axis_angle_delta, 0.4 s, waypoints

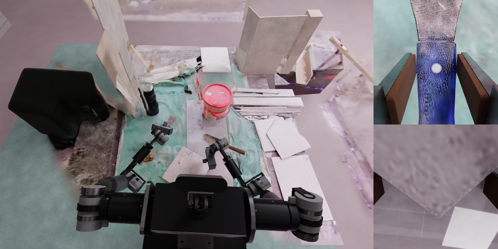R 412 -106 21, 0 0 -100, 98 21 0, 74. L 676 238 92, 55 -16 -82, -28 -96 0, 30. Camera -108 30 1496, 51 3 -86, 4 -100 -1

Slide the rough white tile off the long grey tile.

right position: -0.3 8.5 0.2; rotation: 0.03 0.04 1.00 2.2
left position: 0.0 0.0 0.0; rotation: 0.35 0.20 0.92 0.1; gripper: 0.0
